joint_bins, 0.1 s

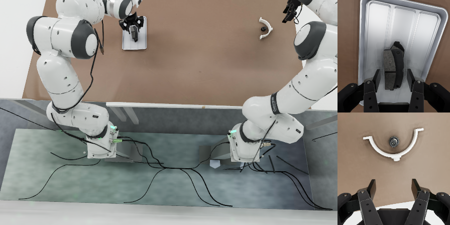R joints -35 23 19 -94 -9 117 -89, 633 -613 129, 0 0 -100, 98 -22 0, 65. L joints -12 19 -7 -113 3 133 -31, 587 249 32, 0 -1 -100, 24 -97 1, 54. Camera -230 24 1069, 29 0 -96, 3 -100 1

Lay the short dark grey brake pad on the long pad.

128 128 128 128 128 128 128 191 128 127 128 129 128 127 128 158
